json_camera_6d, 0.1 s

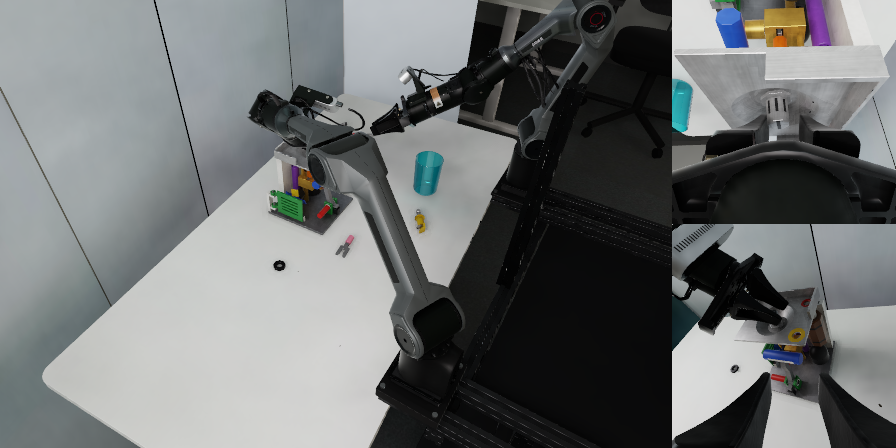R 96 -223 1153, -88 35 31, 17 -39 91, 37. L -59 -192 1168, 32 11 94, -86 -38 34, 27. Camera 851, 0 -73 -69
{"right": {"position": [0.096, -0.223, 1.153], "rotation": [-0.436, -0.854, -0.284, 0.170, -0.388, 0.906], "gripper": 0.037}, "left": {"position": [-0.059, -0.192, 1.168], "rotation": [-0.395, 0.918, 0.026, -0.862, -0.381, 0.335], "gripper": 0.027}}

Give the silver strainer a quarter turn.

{"right": {"position": [0.096, -0.222, 1.153], "rotation": [-0.437, -0.853, -0.285, 0.169, -0.389, 0.905], "gripper": 0.037}, "left": {"position": [-0.055, -0.180, 1.173], "rotation": [-0.399, 0.917, 0.002, -0.854, -0.372, 0.364], "gripper": 0.032}}
